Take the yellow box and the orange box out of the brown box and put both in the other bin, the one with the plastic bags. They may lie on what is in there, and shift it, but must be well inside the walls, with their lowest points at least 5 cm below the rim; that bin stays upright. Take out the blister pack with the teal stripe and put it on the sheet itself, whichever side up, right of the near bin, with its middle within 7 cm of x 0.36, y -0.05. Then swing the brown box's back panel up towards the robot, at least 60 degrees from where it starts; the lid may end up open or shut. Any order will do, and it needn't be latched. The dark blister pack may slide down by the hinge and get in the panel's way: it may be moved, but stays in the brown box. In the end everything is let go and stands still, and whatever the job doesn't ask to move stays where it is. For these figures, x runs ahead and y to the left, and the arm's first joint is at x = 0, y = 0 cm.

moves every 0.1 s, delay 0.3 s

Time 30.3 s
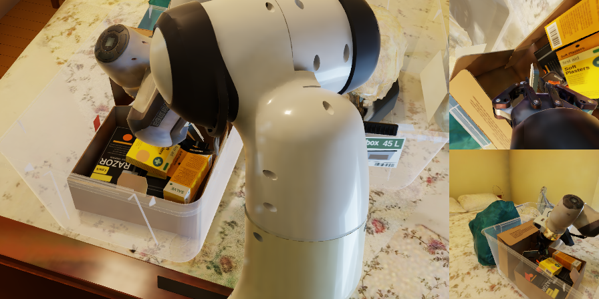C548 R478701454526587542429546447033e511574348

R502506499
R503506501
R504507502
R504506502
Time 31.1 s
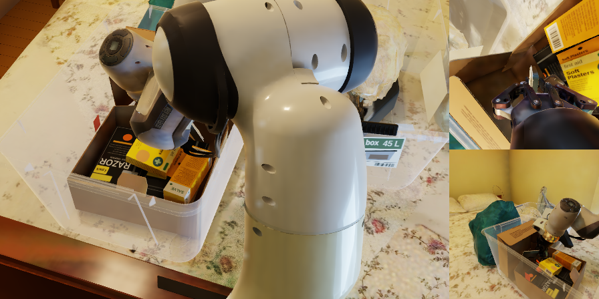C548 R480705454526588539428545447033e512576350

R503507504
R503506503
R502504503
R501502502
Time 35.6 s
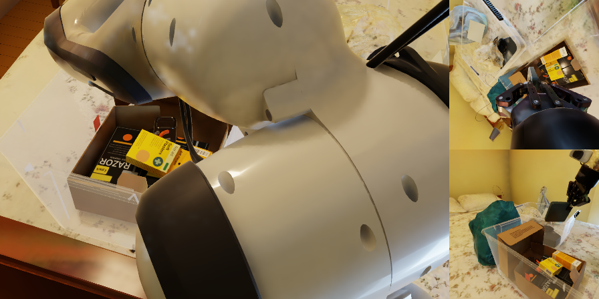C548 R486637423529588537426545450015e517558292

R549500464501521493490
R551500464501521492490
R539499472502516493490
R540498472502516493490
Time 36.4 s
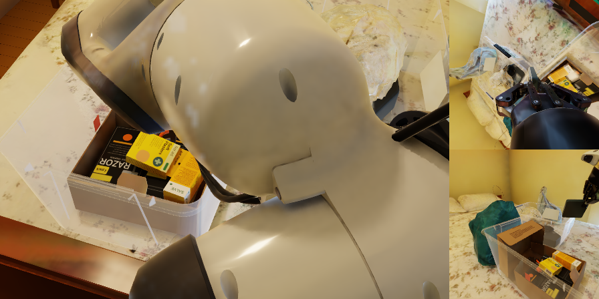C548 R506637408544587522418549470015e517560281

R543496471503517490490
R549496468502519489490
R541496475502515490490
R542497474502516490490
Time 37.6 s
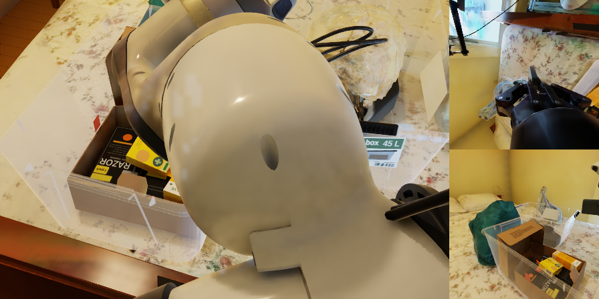C548 R536641387559581497419559505015e513562273

R537525477501510491490
R535531481502507492490
R533537485503504493490
R528530489503503494490
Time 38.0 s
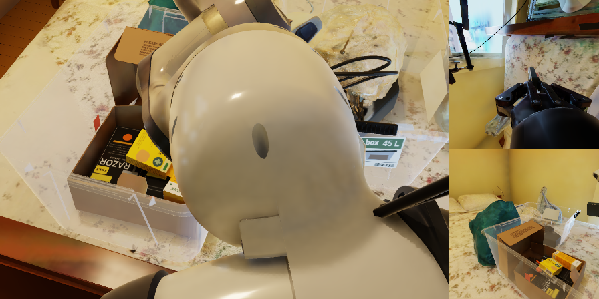C548 R545647380561578487424563515015e511562273

R524533492503502495490
R522536495503502495490
R522542496503501495490
R520536496502501495490
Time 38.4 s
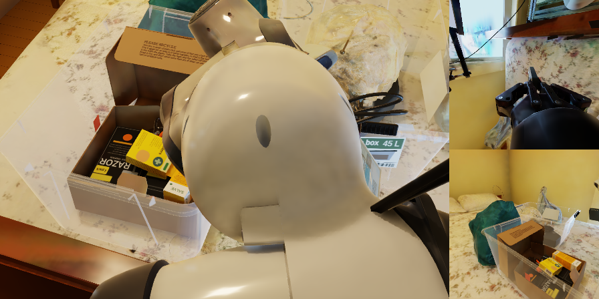C548 R552657376562577485425564517015e511562274

R519538496502502496490
R518540497502502496490
R518544498502502496490
R516537498502501496490
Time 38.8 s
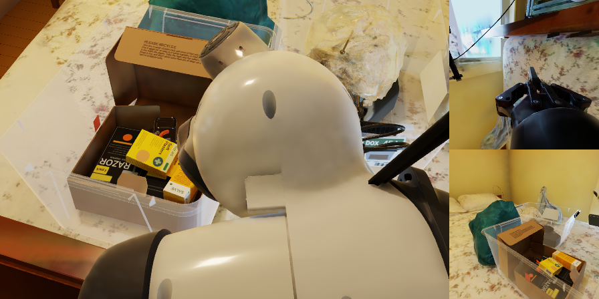C548 R555668374563576486426565518015e511561278

R516540498502501496490
R515542498502501496490
R516546497502501496490
R513539497501501497490
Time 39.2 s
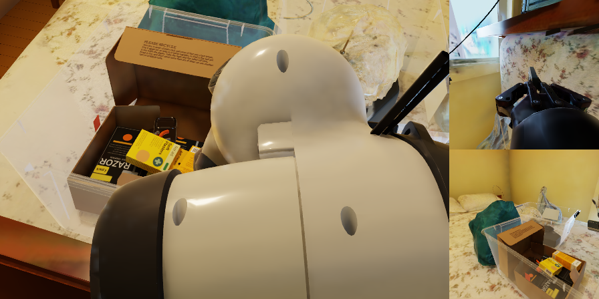C548 R558680374563576486426565519015e512559286

R512542498
R512544499
R513548499502500498490
R510541500
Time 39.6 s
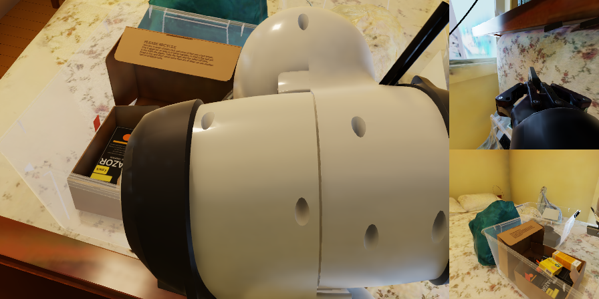C548 R561691372564575486427566519015e515558297

R506538502
R504535505
R503525507
R502517506
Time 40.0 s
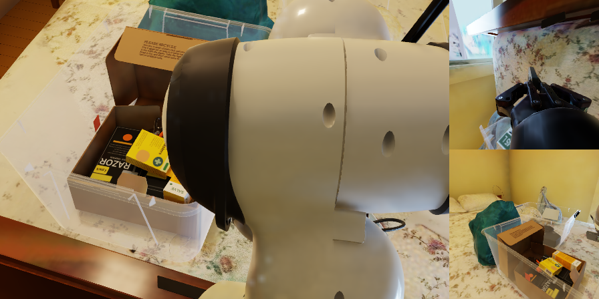C548 R564703371565575485428566518015e520558309

R502510506
R503504506503500499490
R504502506503500498490
R504501505503500498490
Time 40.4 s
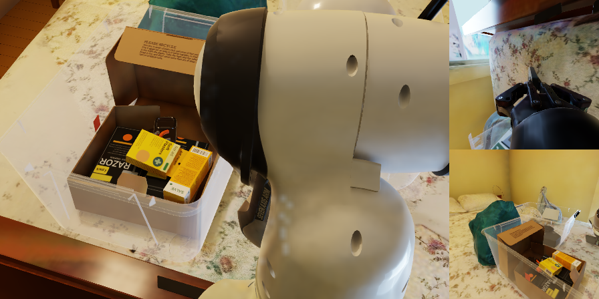C548 R564710371565575485428566518015e524559318

R504501504503500498490
R504502504503500498490
R500505505503500500514
R495509506504500502500
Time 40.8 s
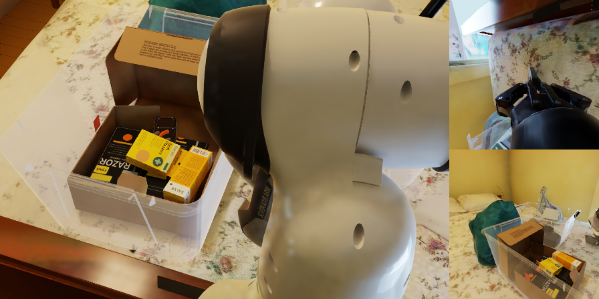C548 R564710371564575485427566519015e524560319

R491513507504500504515
R490516507505500506505
R490518506505500507507
R491519506505501508506
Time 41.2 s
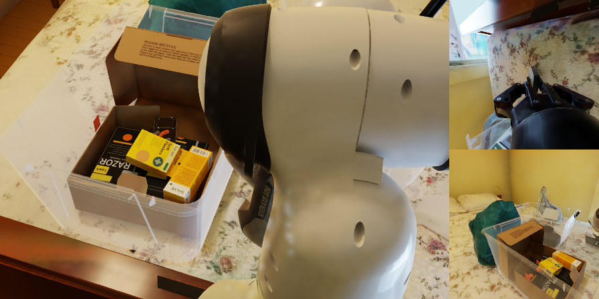C548 R563711372563576485427565519027e525560320

R496515504504501505506
R498515503504501505505
R499514504504500504500
R499514504504500504500
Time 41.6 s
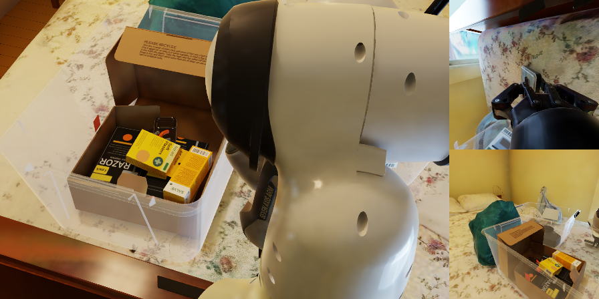C548 R559715373558581487422559520036e526560322

R501511503503501502500
R501511503503501502500
R500512503503501502500
R500513503503500503500
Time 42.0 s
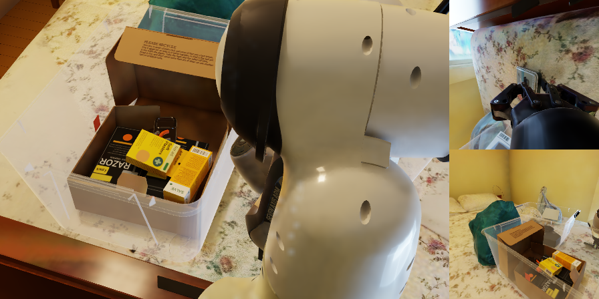C548 R557718373554583488419555521041e527561324

R500513503503500503500
R501511503503501502500
R501508502503501501500
R501506502503501501500
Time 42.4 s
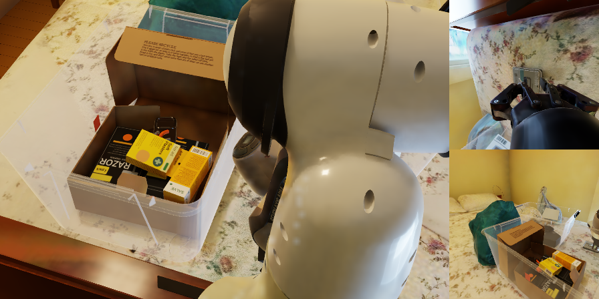C548 R557720373552585489418553521041e529562326

R501504502
R502503502
R502503502
R502503502
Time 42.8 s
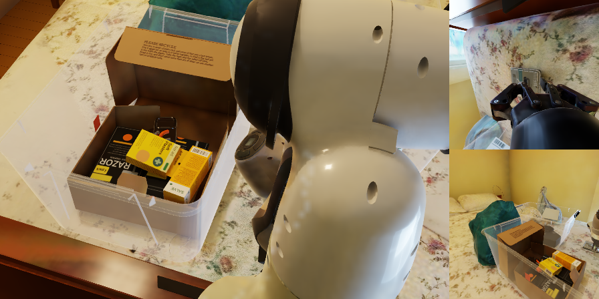C548 R557722373551585489417552522041e530562327

R502503502
R502503502
R502503502
R502503501
R501502500
hold
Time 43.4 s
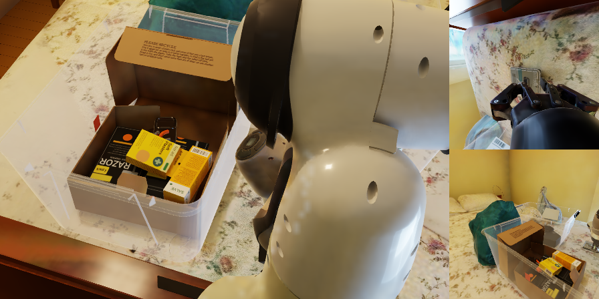C548 R557722374551586490417552523041e530562327

hold
hold
hold
R495483503500497504500
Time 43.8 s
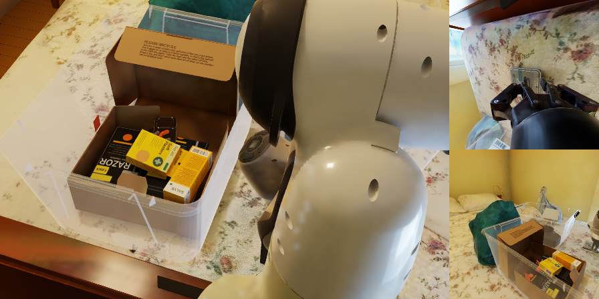C548 R557722374550586490417551524041e531562327

R491466505499495509500
R488446507500494512506
R488430507501493513506
R487419506505493512509
R484414506507494512505
R482413503507495512509
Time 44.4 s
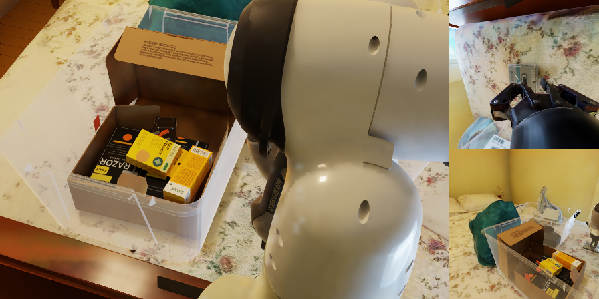C548 R554717377541591489412542522045e527560320

R480414502507496513505
R477416503506496514509
R475418505506496515505
R468421511506496517511
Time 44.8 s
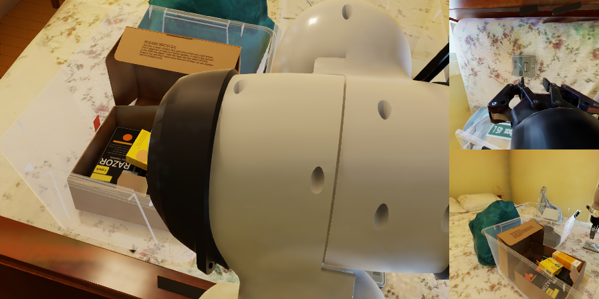C548 R552694384529595496407530521055e517558296

R462425516506496519506
R452435522506495518509
R445443528506494516500
R444459528504493511500
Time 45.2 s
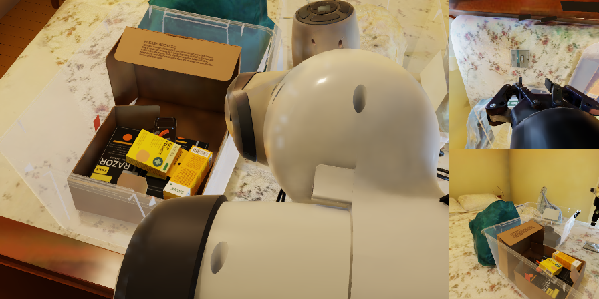C548 R547671388518598504404516522066e516561277

R445472526503493507500
R447482524501493505500
R458490516500495504500
R458495518500496504500
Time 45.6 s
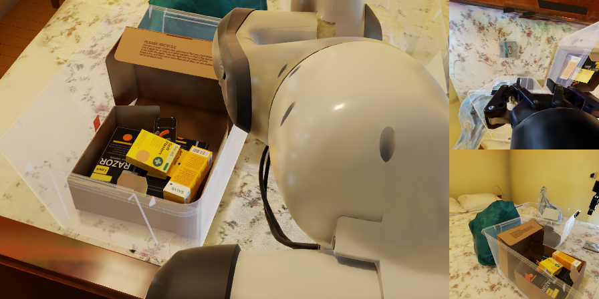C548 R535654397506599514402503520072e518562272

R456498521500497503500
R451500526501497503500
R457501522501497503500
R456502524501497503500
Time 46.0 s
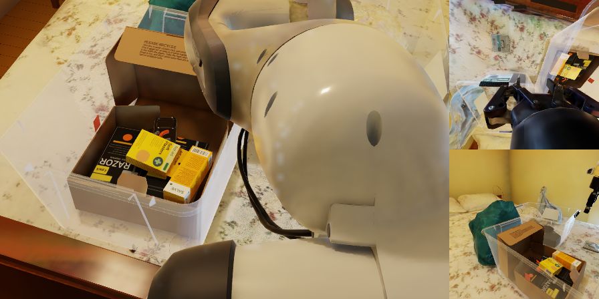C548 R525650403505598517401502515072e518561274

R456501525502497503500
R451501528502497503500
R458501522501497503500
R456502522501497503500
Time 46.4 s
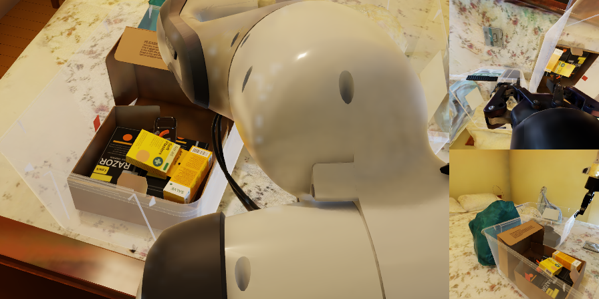C548 R515650409505598520401502512072e518560280

R455502524501497503500
R451501527502497503500
R459501521501498503500
R459503522501497502500
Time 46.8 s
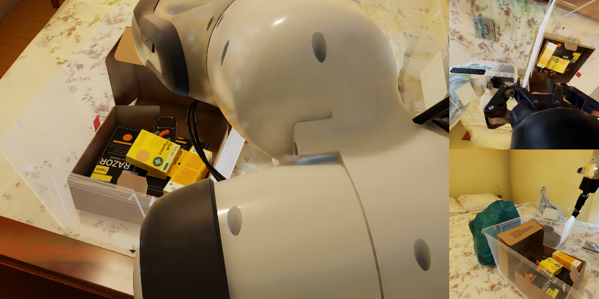C548 R505650416504597523400502510072e517559286

R458504524501497501500
R454504527502497501500
R461504522501497501500
R462509523501497501500
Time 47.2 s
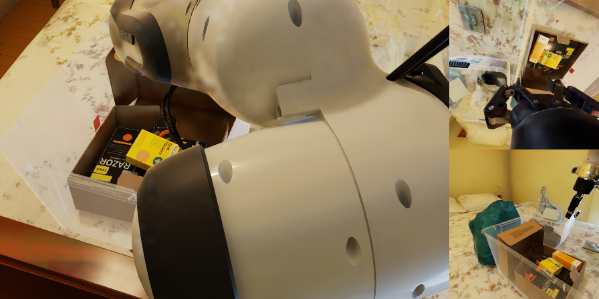C548 R494651423502596527400500508072e517558292

R464514526502496500500
R461518529503496500500
R466516522502497500500
R469523522
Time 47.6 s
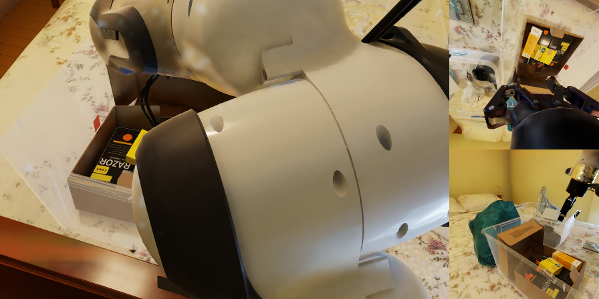C548 R485652430502595530400500505072e516557300

R472527523
R472533525
R477528520
R480532520
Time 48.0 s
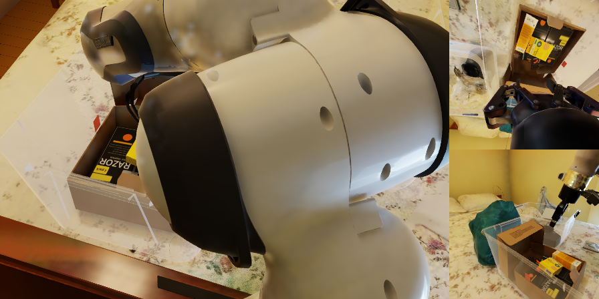C548 R477657437501594533400501503072e515558310

R484535519
R485540520
R486534515
R488536515
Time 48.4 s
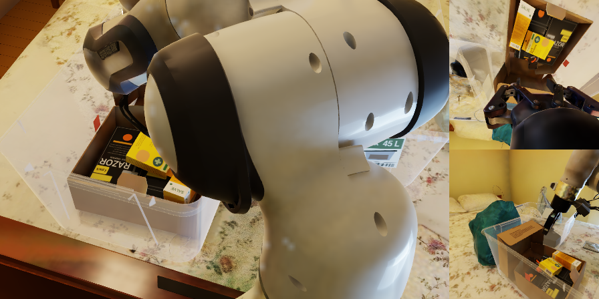C548 R472666442501594533400501503072e515560321

R490538516
R492540517
R492535514
R491532512
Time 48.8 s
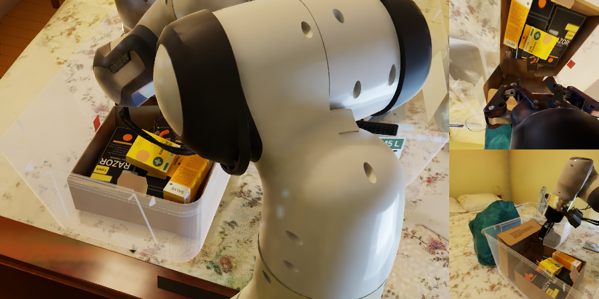C548 R470677447501594533400500502072e515564331

R490527511
R490523510
R491519508
R491516507
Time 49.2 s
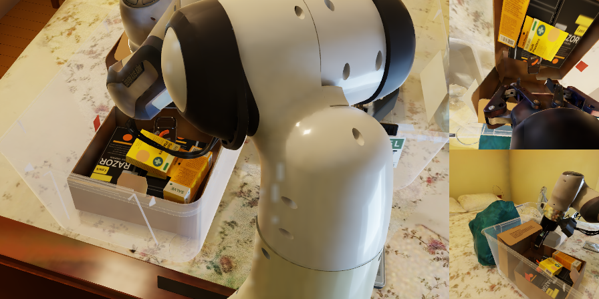C548 R470688451501595532400500502072e515568340

R492513506
R492511505
R492510504
R492510504
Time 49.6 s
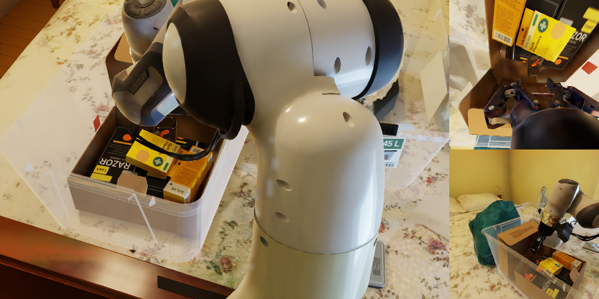C548 R470694453500595532400500502072e515571344

R493510504
R493507503
R493505502
R493502501
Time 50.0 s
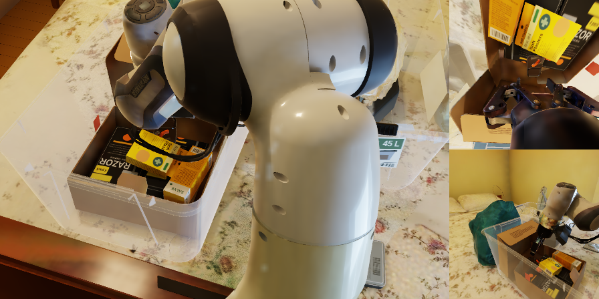C548 R469697454500595532400500502072e515573347

R493500500
R493500500
R494500499
R494500499
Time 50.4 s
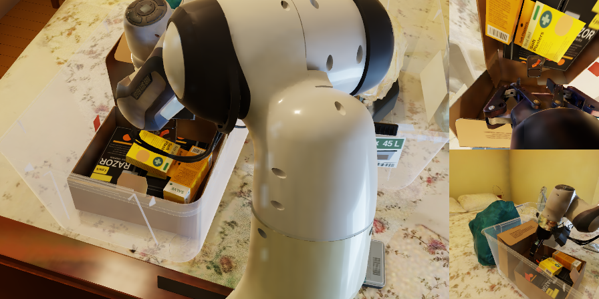C548 R469698455500595532400499502072e514574348

R494500499
R494500499
R494500499
R494500499
R496500499
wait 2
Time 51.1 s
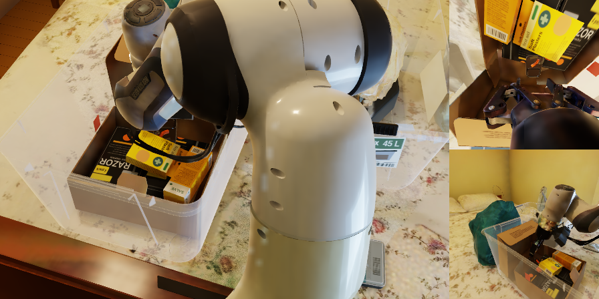C548 R468698455500595532400500502072e514574348

R502501500
R502501500
hold
hold
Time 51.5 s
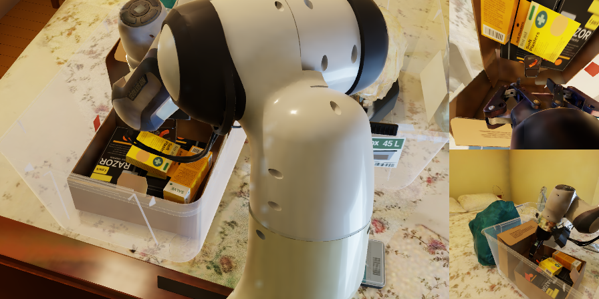C548 R467698455500595533400500502072e513574348

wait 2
R500514502500498500500
R499528505500496500500
R499529506500496500500
R497529508
R496524510
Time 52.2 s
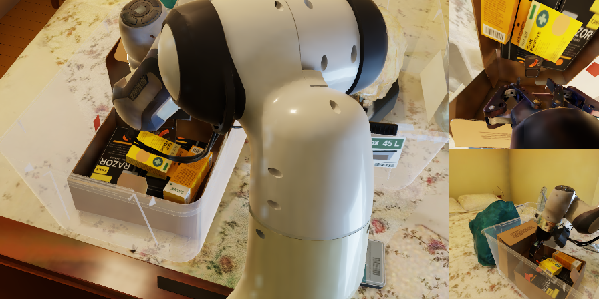C548 R468699455501595532400500502072e513575349

R496520511
R496519512
R496513510
R496507507
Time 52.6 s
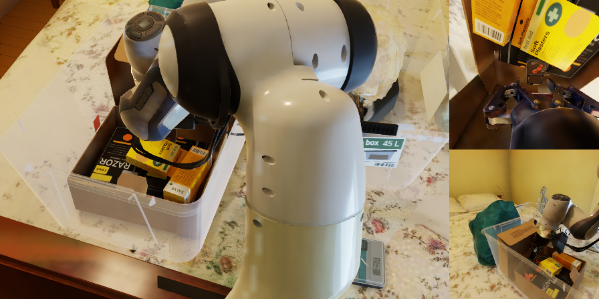C548 R468708456501595531400501499072e512579354

R496502505
R496499504
R497498503
R497499503
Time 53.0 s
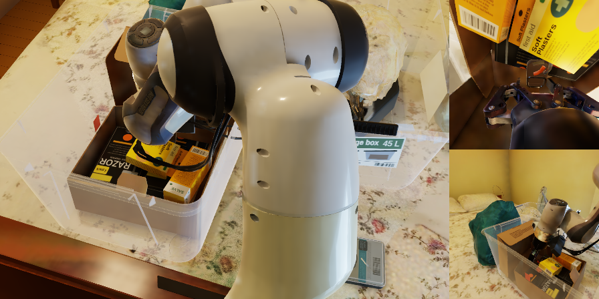C548 R468712458501595531400501499072e512582357

R497499502502500501460
R497499502502500501460
R497499502502500501460
R498499502502500502460
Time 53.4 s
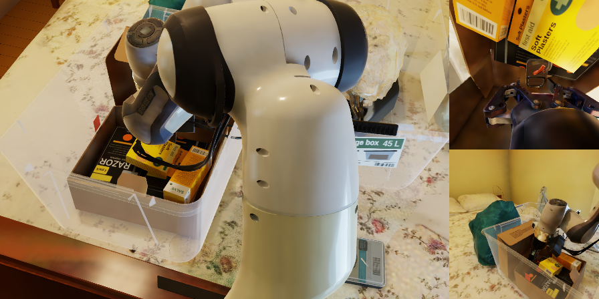C548 R468712458501595531400501499070e512582357

R498499502501500502460
R498499502501500502460
R498499502501500502460
R498499502
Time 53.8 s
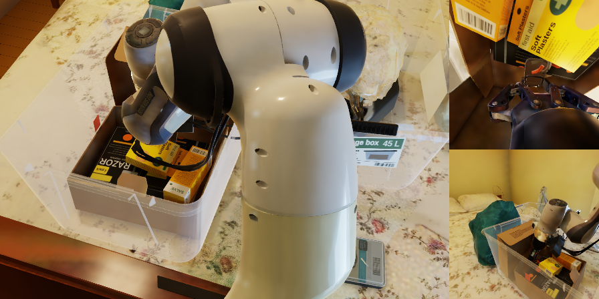C548 R468712458501595531400502499051e511582357

R498499502
R498499501
R498500501
R498498497
R498496493
R498495489
R498495486
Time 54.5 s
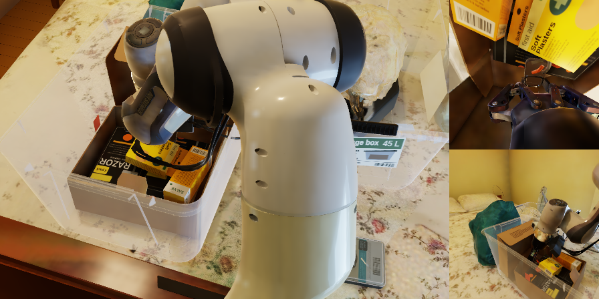C548 R467712458501595531400501499051e511582357

R498495483
R498495480
R498495478
R499495477
R500495478
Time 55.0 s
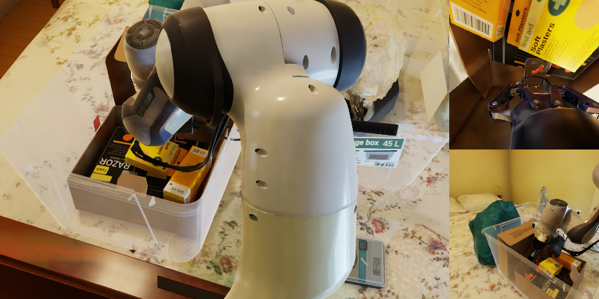C548 R467712458500595532400500499051e511582357

R501495481
R502495484
R503495487
R503495488
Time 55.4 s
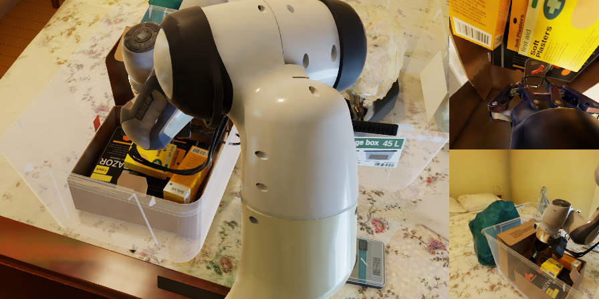C548 R466712455499595532400500499051e511581356

R503495490
R503495492
R503495493
R502496495
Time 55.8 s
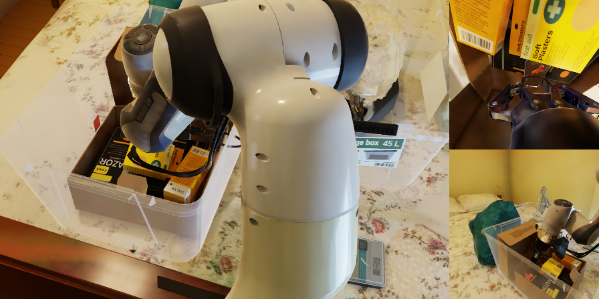C548 R466712453499595531400499499051e511580355

R502496497
R501497498
R501498499
hold
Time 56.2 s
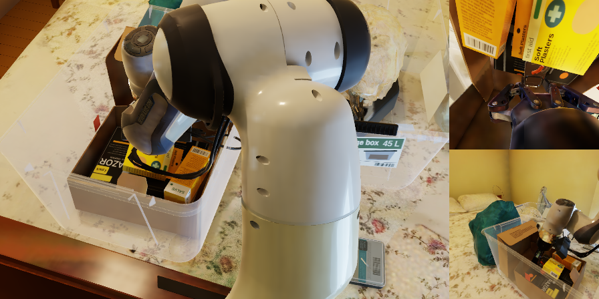C548 R466711452499595531400500499051e511579354

hold
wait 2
R500499500501499500519
R500499500501500500519
R500500500500500500519
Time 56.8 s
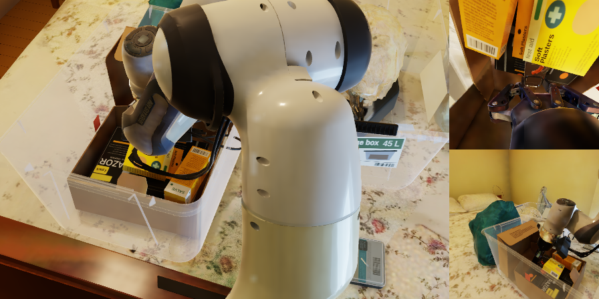C548 R467711452499595532400500499051e511578353

R500500500500500500511
hold
hold
hold
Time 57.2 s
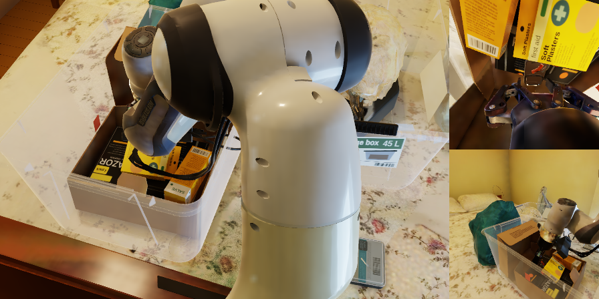C548 R467711452499595532400500499070e511578353

hold
hold
hold
hold
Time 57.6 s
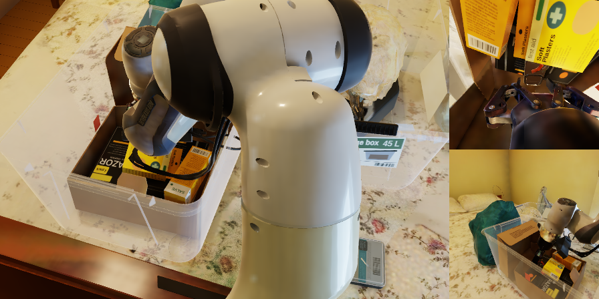C548 R467710452499595533400500499070e511577352

hold
R499487498
R498472497
R497464493499496499500
R498461487498493498500
R500468482497485497505
R502477480496480496505
R503485478495476496507
R503489479495474496500
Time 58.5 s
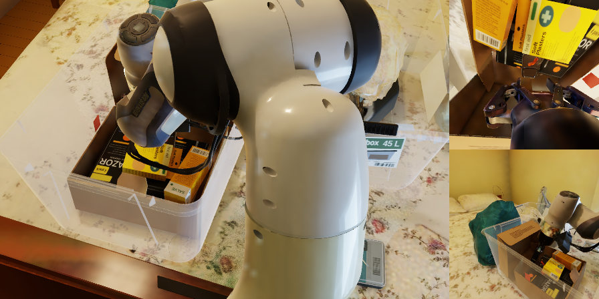C548 R465702452498594534400500495071e512574348

R502490479495473496506
R501489479496473496500
R500489479496473496506
R499489479496473496500
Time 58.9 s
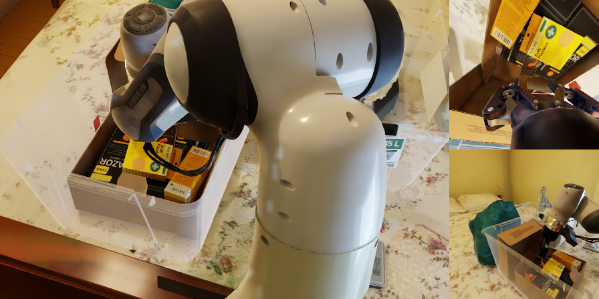C548 R464697447494595532404503472078e516570344

R499491479496473496505
R499492480496473496500
R500493480497473496500
R499494480497473497500
